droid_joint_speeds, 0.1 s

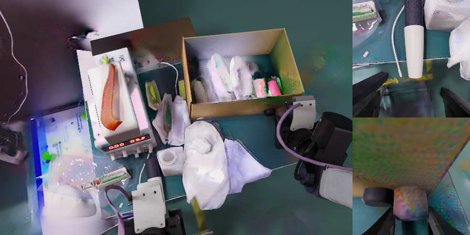R joints -10 108 34 34 -15 -12, 408 -256 22, 77 13 -62, 17 -99 -1, 30. L joints -70 76 48 -60 -25 -86, 136 58 108, 40 12 -91, 27 -96 -1, 62. Camera 149 -4 660, 36 6 -93, 7 -100 -3

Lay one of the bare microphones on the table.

[-0.01, -0.76, 0.28, -1.00, -0.01, -0.01, 1.00, 0.00, 0.00, 0.00, 0.00, 0.00, 0.00, 0.30]
